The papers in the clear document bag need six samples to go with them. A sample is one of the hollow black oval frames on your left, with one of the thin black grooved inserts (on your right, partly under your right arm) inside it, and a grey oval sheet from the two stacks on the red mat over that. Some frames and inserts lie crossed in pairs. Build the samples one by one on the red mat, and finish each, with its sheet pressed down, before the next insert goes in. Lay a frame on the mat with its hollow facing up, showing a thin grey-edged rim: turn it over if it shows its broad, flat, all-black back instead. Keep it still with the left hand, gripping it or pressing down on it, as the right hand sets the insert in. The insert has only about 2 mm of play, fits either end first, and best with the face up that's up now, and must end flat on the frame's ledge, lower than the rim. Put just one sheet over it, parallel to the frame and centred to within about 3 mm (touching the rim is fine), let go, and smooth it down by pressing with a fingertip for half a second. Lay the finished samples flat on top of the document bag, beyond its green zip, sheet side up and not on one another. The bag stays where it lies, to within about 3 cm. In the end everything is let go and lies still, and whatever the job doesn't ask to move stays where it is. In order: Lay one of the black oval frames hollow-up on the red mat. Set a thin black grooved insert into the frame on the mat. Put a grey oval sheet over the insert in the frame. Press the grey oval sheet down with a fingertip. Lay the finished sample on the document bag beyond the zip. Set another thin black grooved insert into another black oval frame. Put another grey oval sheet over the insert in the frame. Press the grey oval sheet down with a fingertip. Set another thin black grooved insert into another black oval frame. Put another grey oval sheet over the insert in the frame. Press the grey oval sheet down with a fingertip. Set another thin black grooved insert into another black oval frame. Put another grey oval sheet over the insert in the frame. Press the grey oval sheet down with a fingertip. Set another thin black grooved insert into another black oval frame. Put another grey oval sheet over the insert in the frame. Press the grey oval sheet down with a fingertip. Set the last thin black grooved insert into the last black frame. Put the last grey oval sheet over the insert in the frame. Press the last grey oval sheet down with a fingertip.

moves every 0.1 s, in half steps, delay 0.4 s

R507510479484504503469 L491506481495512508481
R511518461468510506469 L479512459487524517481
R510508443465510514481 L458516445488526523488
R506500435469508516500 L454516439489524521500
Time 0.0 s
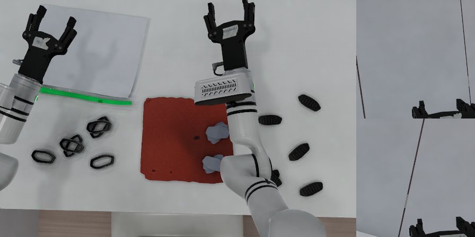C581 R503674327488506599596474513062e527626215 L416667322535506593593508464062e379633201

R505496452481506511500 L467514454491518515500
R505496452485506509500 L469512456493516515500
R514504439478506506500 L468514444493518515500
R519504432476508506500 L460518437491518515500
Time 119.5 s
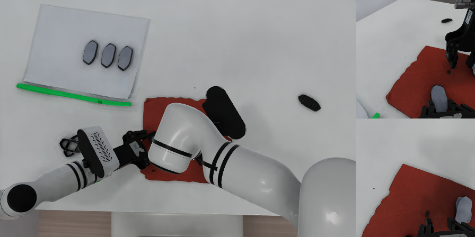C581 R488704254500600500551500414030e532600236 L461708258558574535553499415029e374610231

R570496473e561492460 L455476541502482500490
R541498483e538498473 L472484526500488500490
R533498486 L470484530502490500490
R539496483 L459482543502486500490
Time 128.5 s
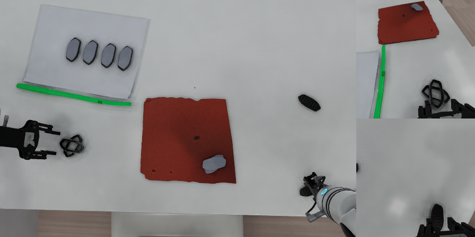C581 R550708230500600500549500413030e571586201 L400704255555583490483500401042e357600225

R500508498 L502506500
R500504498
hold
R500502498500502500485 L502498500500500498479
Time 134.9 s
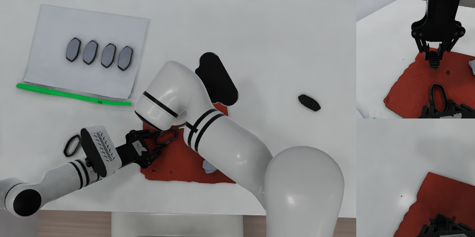C581 R481702268499600500548501412021e521599240 L463710258560573534549500413029e380607235

R483504489
R479506487
R489504493
R494504496
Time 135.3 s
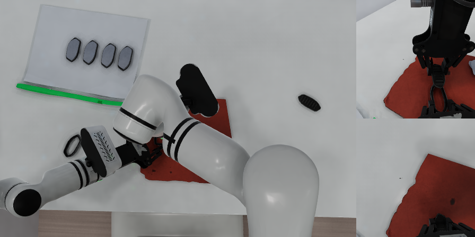C581 R474702264499600500549500413021e517600240 L463710258560573534549500413029e380607235

R494504496
R492504495
R492506497
R492506497
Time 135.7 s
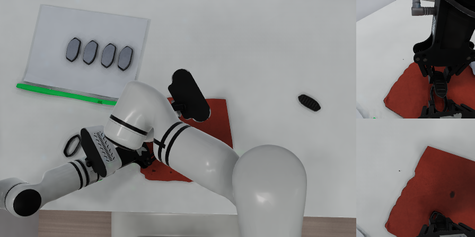C581 R470703262499600500549500413021e515600240 L463710258560573534549500413029e380607235

R494506496
R496504498
hold
R502502504
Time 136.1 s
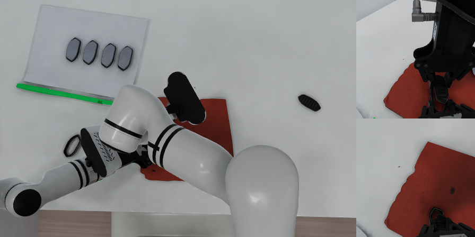C581 R468703261499600500549500413021e513601240 L463710258560573534549500413029e380607235

R502502504
hold
hold
hold
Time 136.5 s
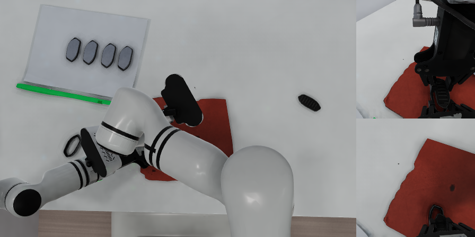C581 R467704260499600500549500413021e512601240 L463710258560573534549500413029e380607235

hold
R502512502504498494500
R504524502507496487500
R502526496507496487500
R504522498507496485500
R502516500505498492500
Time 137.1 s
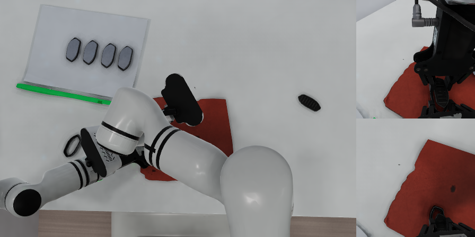C581 R468704261501600501550501413021e511601240 L463710258560573534549500413029e380607235

R500510498
R500506498
R496502494
R496500496
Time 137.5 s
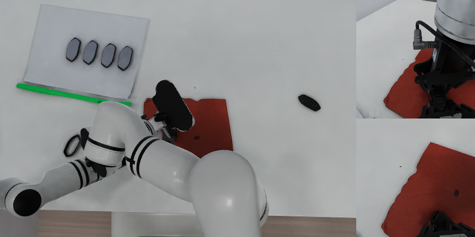C581 R468709261509599506552501415021e505603238 L463710258560573534549500413029e380607235

hold
R500500500500500500514
R500500500500500500507
hold
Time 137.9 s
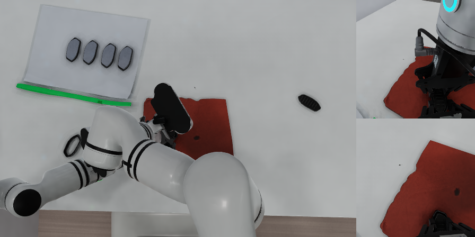C581 R468710261510599507552501415021e504604238 L463710258560573534549500413029e380607235

hold
hold
hold
hold
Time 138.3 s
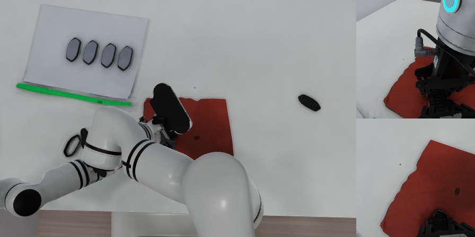C581 R468710261510599507552501415029e504604238 L463710258560573534549500413029e380607235

R502492500491500511500
R502484500484500523500
R521476509491508517500
R532472506498514506500
R543472483500512502504
R554474470500512500500
